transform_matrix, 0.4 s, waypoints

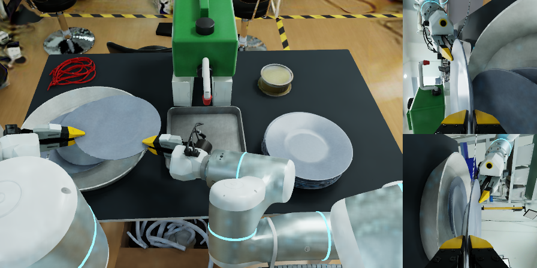R 628 167 102, 36 91 -23, 13 19 97, 3. L 655 353 106, 38 -86 -34, -12 32 -94, 5. Camera 57 38 845, 63 -2 -78, -2 -100 1
right matrix: -0.925 0.129 0.357 0.628 0.377 0.194 0.906 0.167 0.047 0.972 -0.228 0.102; gripper: 0.003
left matrix: -0.917 -0.124 0.379 0.655 -0.398 0.316 -0.861 0.353 -0.013 -0.941 -0.339 0.106; gripper: 0.005

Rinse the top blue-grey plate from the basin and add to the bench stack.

right matrix: -0.923 0.135 0.359 0.628 0.380 0.194 0.904 0.139 0.053 0.972 -0.230 0.104; gripper: 0.000
left matrix: -0.917 -0.125 0.379 0.654 -0.399 0.309 -0.863 0.325 -0.009 -0.943 -0.333 0.105; gripper: 0.000
